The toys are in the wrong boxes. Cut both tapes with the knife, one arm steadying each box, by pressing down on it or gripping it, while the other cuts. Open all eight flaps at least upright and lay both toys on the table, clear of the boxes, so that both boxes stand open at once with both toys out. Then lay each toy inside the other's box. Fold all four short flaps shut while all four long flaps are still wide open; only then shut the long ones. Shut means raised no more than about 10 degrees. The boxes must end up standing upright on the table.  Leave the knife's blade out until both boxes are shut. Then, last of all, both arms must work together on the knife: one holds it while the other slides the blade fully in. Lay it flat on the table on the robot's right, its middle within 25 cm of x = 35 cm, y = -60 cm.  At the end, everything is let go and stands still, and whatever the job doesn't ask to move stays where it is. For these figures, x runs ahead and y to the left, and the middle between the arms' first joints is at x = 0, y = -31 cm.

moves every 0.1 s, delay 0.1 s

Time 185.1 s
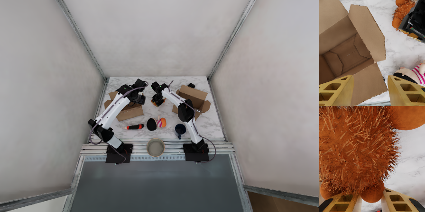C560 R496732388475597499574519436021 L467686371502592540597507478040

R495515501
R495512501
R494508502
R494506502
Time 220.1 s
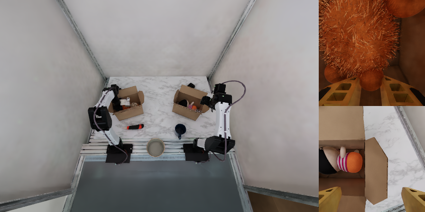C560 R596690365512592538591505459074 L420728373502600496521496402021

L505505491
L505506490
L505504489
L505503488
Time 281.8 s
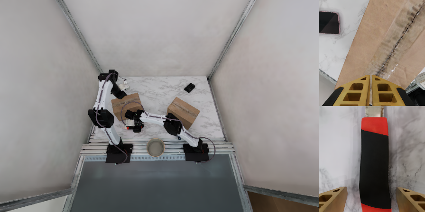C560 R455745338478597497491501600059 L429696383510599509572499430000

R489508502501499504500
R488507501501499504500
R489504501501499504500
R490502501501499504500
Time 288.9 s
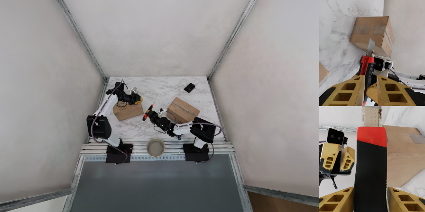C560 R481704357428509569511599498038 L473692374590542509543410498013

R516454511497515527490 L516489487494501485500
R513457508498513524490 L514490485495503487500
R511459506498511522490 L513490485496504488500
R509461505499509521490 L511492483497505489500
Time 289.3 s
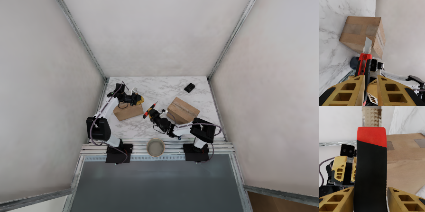C560 R484701358436503577497600493038 L475690373594534510534406504013

R507461505499508521490 L511494481496505490500
R506462505500507519490 L510493483498505491500
R504464504501505516490 L509493485499505492500
R503465504502504514490 L507493487500505493500
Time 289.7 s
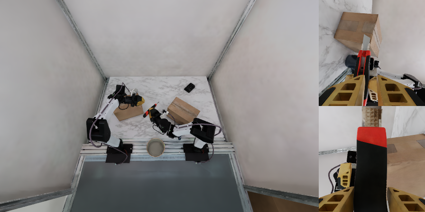C560 R485699359440501580490599491038 L477690371595530509529405508013

R502466504502503513490 L507494488500505494500
R502466503503503513490 L507495488500505495500
R501466503503502513490 L506495488500505495500
R501467502503502512490 L505496490500504496500
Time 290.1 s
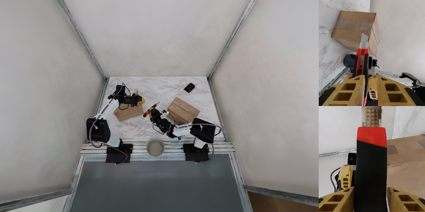C560 R486698359442500581487599491038 L477690370596528507527404507013

R500472502503501510490 L503496493500503497500
R501478501502501507490 L502498496
R501486500501500504490
R501491499
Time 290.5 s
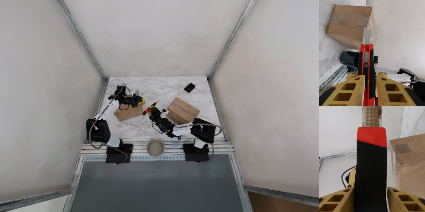C560 R485692360443494582478597493038 L478688368597525504524403507013

R500497499
R499502499
R499504500
R499504500
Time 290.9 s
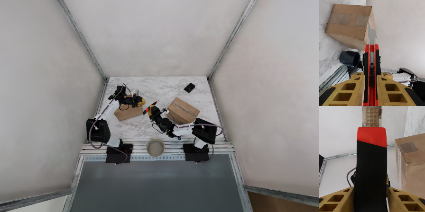C560 R486690360444492582476597493038 L478688368597524504524403507013

R499504500
R499504500
R499504500
R499503500
R499503500
R499503500
R500503500 L503501498
R500502500 L507502494
L510502492
L511501493499500501500
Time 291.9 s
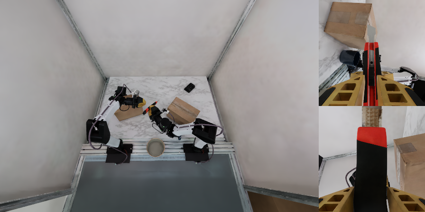C560 R486691360443492582477597493038 L480689366597524502524403506013

L510501497
L508502500
L506503500498498502500
L506502501499498502500
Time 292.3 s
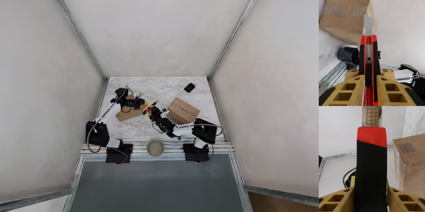C560 R486691360443493582477597493038 L483689362597523500523403505013

L506502501499498502500
L506503500499497502500
L504503502499497502500
L502502504499497502500
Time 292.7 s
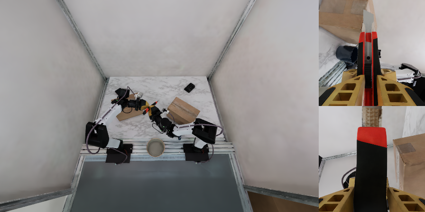C560 R486691360443493582477597493038 L485689361597524499524403505013

L501501505499497502500
L501501505499497502500
L501501505499497502500
L501501504
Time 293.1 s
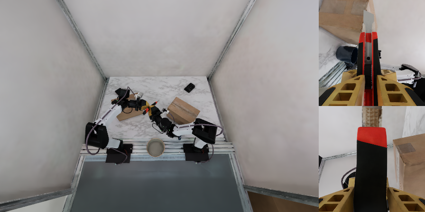C560 R486691360443493582478597493038 L486689361597524500524403506013

L500501504
L500501503
L499500502
hold
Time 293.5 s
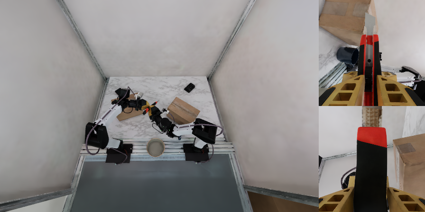C560 R486691360443493582478597493038 L486690361597525501525404507013

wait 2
L500501500
L500503499
L502503498
L503503496
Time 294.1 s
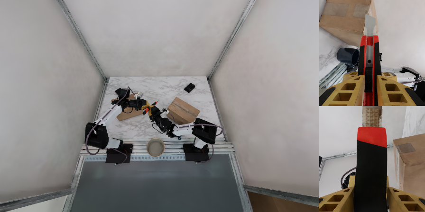C560 R486691360443493582478597493038 L486690362597526502526404507013

L504502496
L504501496
L504501496
L504502496
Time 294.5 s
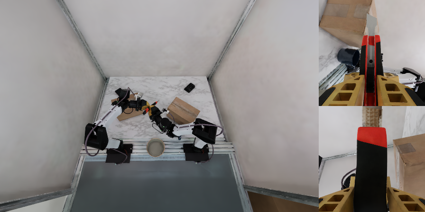C560 R486691360444493582477597493038 L486690361596526503526404507013

L504502496
L503502496
L503502495
L503502495
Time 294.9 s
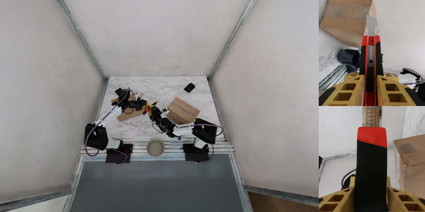C560 R486691360444493583477597493038 L486690361596526504526404506013

L503502495
L502501497
L502501497
L502501497
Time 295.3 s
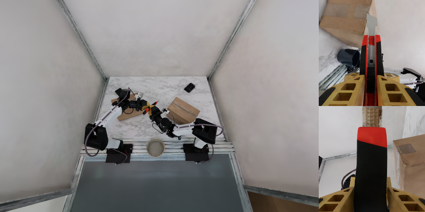C560 R486691360444493583477597493038 L487690361596526503526404506013

L501501497
L501501497
L501501497
L501501497
L501501497
L501501497
L501501497
L501501497
L502501497
L502501497
L502501497499501499493
L502501497499501500493
L502500497
L502500497
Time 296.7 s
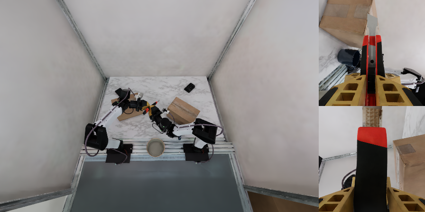C560 R486691360444493583477597493038 L487691361597526504526404506009

L502500497
L502500497
L502500497
L502500497
L502500497
L502499497
L502500497
L502500497
L502500497
L502500497
L502500497
L502500497
L502500497
L502500497
L502500497
L499499494499502500492
L497498492499502500492
L495497489499502500492
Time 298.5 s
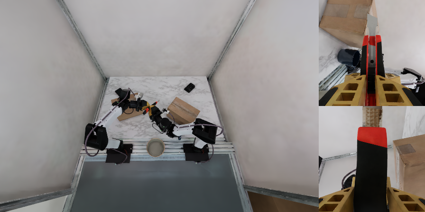C560 R486691360444493583477597493038 L487691361597526504526404506009

L493496488
L492496486
L490496485
R501502502 L489496484
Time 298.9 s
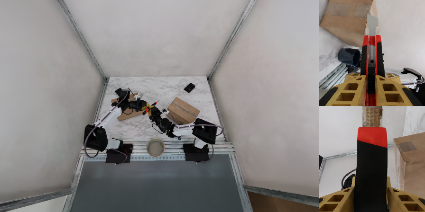C560 R485690359443492582477597493038 L486690360596527504527404507009

R501502503 L489495483
R503503504 L488495483501502498492
R504503506500503499490 L488495482501503498492
R507504508500505499490 L488495482501503498492
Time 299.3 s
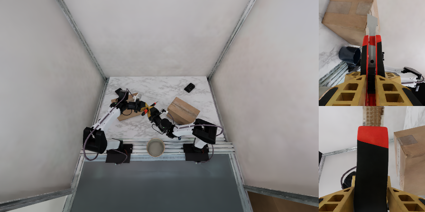C560 R483690357439492579477597492038 L484690358596528505527404508009

R509504510499506499490 L488494482501504498492
R510505511499508499490 L488494481501504497492
R512505513499509498490 L488494481501504497492
R515505516499511499490 L489494484501503497492
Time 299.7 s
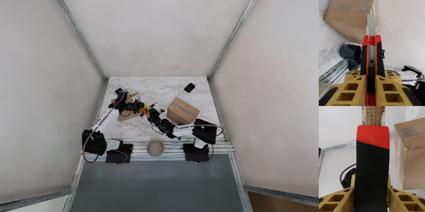C560 R481689355435491575477597492037 L482690356596528505528404508009

R516506518499512498490 L489494484501503497492
R518506520499513498490 L489493483501503497492
R519506521498514498490 L489493484501503497492
R520506522498515498490 L489493484501503497492
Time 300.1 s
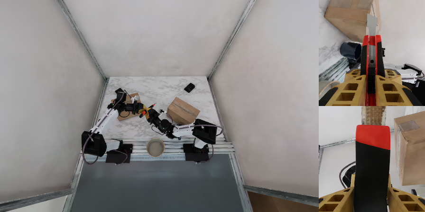C560 R479689353432490572477597491037 L481689354596528504528404508009

R522507524498516498490 L488492483501503497492
R523507526498517498490 L489492484501503497492
R524507527498518498490 L490492486502502497492
R526507529498519498490 L491492488502502497492
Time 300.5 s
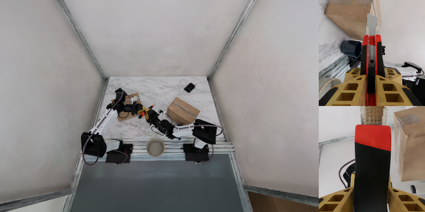C560 R478689351429490570477597490037 L480689352596528503528404508009

R526507530498519498490 L492492489502502497492
R527507530498520498490 L492492490502502497492
R527507531498520498490 L493493490502502497492
R527507531498520498490 L493493490502501497492
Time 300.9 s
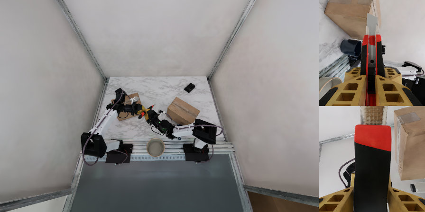C560 R478689351429490569477597490037 L479689352596528503528404508009

R527507531498520498490 L493493491502501497492
R527507531498520498490 L493493490502501497492
R527507531498520499490 L493493491502501497492
R528507531497521499490 L493493491501502497492
R528507532497521499490 L493493491501502497492
R528507532497521499490 L493493491501502497492
R528507532497521499490 L494493491501501498492
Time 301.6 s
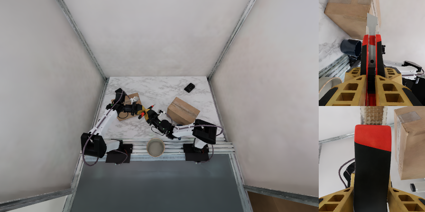C560 R478689351428490569478597491037 L479689352596528503528404508009

R528507532497521499490 L494493491501501498492
R528507532497521499490 L494493491501501498492
R528507532497521499490 L494493492501501498493
R528508532497521499490 L494493492501501498493
R528507532497521499490 L494493491501501498493
R528507532497521499490 L491492489501501498493
R528507532497521499490 L489492486501501498493
R528508532497521499490 L487491483
R529507533497521499490 L486491482
R530508535497522499490 L487491484500501497492
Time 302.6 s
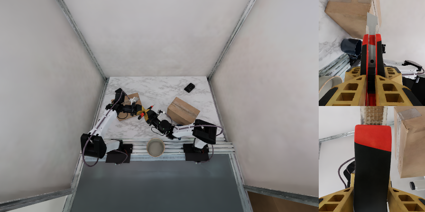C560 R477689349427490567478597490037 L478689350596528503528404507009

R532508537497524499490 L488490484500501497492
R533508539497525499490 L488490483500501497492
R534507539497526499490 L488490484
R534507540497526499490 L487489484
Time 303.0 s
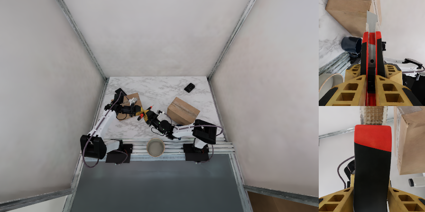C560 R476689348425490565479597490037 L477689348596528502528404507009

R535507541497526500490 L487488484501501498492
R535507541497526500490 L488488486
R535506541497527500490 L490488488
R536506541496527500490 L492489490
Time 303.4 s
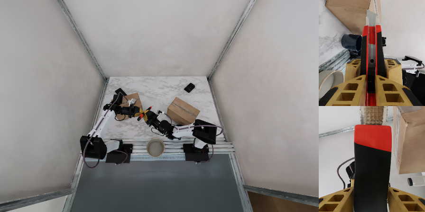C560 R476689348424491565480597490037 L475689346596527501527404507009

R536506542496527501490 L493489491
R536506542496527501490 L493489492
R536506542496527501490 L493489492
R536506542496527501490 L493489493
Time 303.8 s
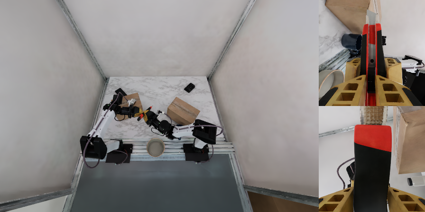C560 R476689348424491565480598490037 L475689346596527501527404506009

R536506542496527501490 L493489493
R536506542496527501490 L494489493
R536506542496527501490 L494489493
R536506542496527501490 L494489493
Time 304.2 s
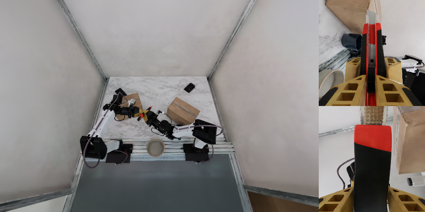C560 R476689348424491565480598491037 L475689346596527501527404506009

R536506542496527501490 L494489493
R536506542496527501490 L494489493
R536506542496527501490 L494489493
R536506542496527501490 L494489493
R536506542496527501490 L492489491
R536506542496527501490 L490488488
R536506542496527501490 L488488485
R536506542496527501490 L487488484
R537506543496527501490 L488488485
R537505543496528501490 L489488485
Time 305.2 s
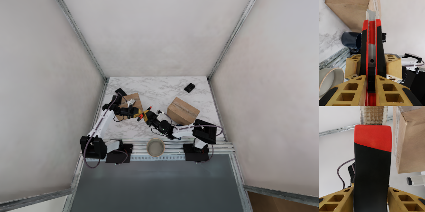C560 R475690347424491564481598491037 L473688344596527500527404506009

R537505543496528501490 L489487485
R537505543496528502490 L489487486
R538505544496528502490 L489487487
R538506544496528502490 L488487488
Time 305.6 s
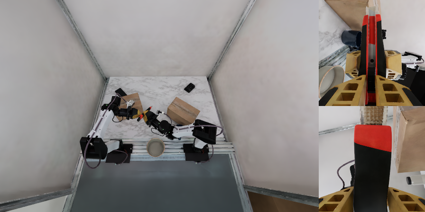C560 R475689347423491563481598491037 L472688342596526500526404505009

R539506546496529502490 L489487489
R540506547495530502490 L491488491
R541508548495531502490 L492489492
R542508549494531502490 L492489493498498499492
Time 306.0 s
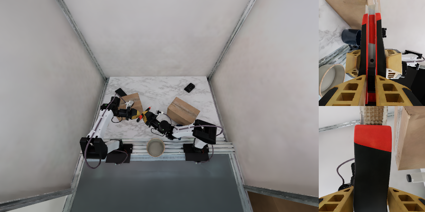C560 R474689346422490561481598492037 L471687341596526500526404504009

R542508550494531502490 L492489494498497499492
R542508550494531502490 L493489494498497499492
R542508550494532502490 L493489494498497499492
R542508550494532502490 L493489494498497499492
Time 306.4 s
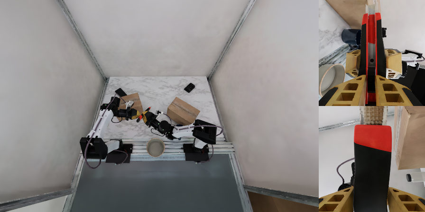C560 R474689345421490561481598492037 L471687341596526500526404504009

R542508550494532502490 L493489494498497499492
R542508550494532502490 L493489494498497499492
R542508550494532502490 L493489494498497499492
R542508550494532502490 L493489494498497499492
R542508550494532502490 L493489494498497499492
R543508550494532502490 L491489492498497499492
R542508550494532502490 L489488489498497499492
R542508550494532502490 L489488489498498499492
R543508551494532502490 L489488488498498500492
R544509553494533502490 L488487488498497500492
R545510554494533502490 L489488490497497500492
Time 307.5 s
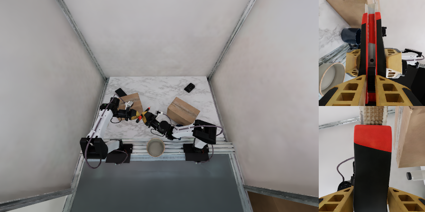C560 R473688344420490559482598492037 L470687339597526500526403503009

R547510555493534502490 L491489491497497500492
R548511556493535502490 L492490492497497500492
R548511557493535502490 L492490493497497500492
R548511557493535502490 L492490493497497500492
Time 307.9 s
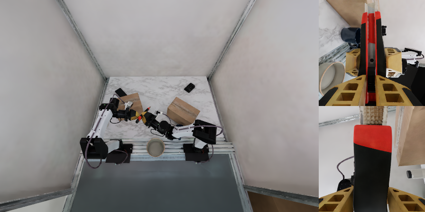C560 R472688344419490558482598492037 L470687339597526500526403503009

R548511557493535502490 L492490493497497500492
R548511557493535502490 L492490493497497500492
R548511557493536502490 L492490493497497500492
R548511557493536502490 L492490493497497500492
R548511557493536502490 L492490493497497500492
R549511557493536502490 L492490493497497500492
R549511557493536502490 L492490493497497500492
R549511558493536502490 L492490493497497500492
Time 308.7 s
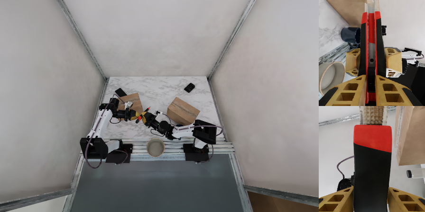C560 R472688343419490558482598492037 L470687339597526500526403503009

R549511558493536502490 L497491502497497500492
R549511558493536502490 L502492511498496500492
R549511558493536502490 L506492519499495500492
R547511555493535502490 L509492524499495499492
R544511549493532502490 L510493523500496499492
R540511542493529502490 L511494521501497498492
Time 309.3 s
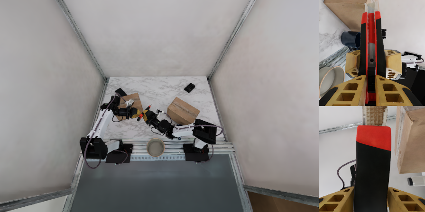C560 R475688349424490564481598493037 L472687344596526501526404504009

R535511536494525502490 L512495519501497498492
R531510531494522502490 L513496519501498498492
R527508527495519502490 L513499516499499498492
R523507523495516503490 L513501513498501499492
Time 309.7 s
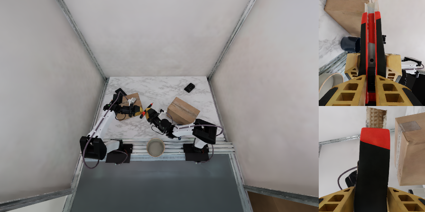C560 R479689354432491573481598494037 L476688348596527503527404505009

R520507519495514503490 L509501509498501498514
R516505516496511503490 L506500505498501498515
R513504513496509503490 L503498503498501498512
R511506512497508501490 L502497501
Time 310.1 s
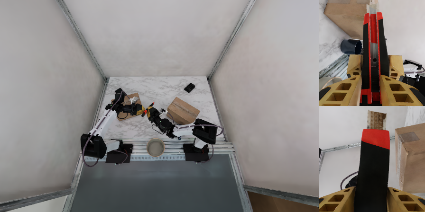C560 R482689356437491577478597494037 L478689351596527503527404505021

R510506511497508500490 L502497501
R510506511497508500490 L502497501
R510506511498508500490 L495498510
R510506511498507500490 L489498518499502499500
R509506510498507500490 L487497520
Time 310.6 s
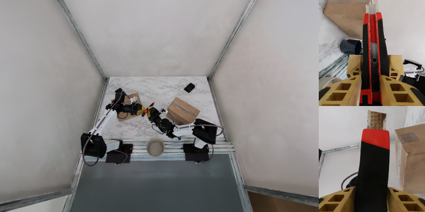C560 R483689357438491578478597493037 L479689351596526501526404506022

R507505508498506500490 L484495523
R505505505498505500490 L481494524502497501500
R504504504499504500490 L481494527502495501500
R501504502 L482493526503495501500
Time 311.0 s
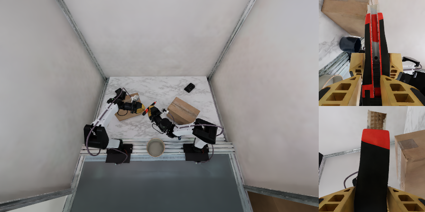C560 R485690359442492581477597493037 L478689355597525496526404507022

R499504501 L483493523503495500500
R498503500 L484493523503495500500
R498502499 L484493523502495500500
L484493523502494501500
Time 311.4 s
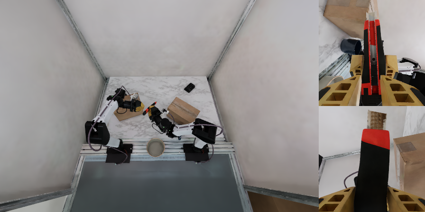C560 R485691359443492582477597493037 L477689357597525496526403506022

L484493523502494501500
L485494521502494501500
L486495519502495501500
L486496517502495501500
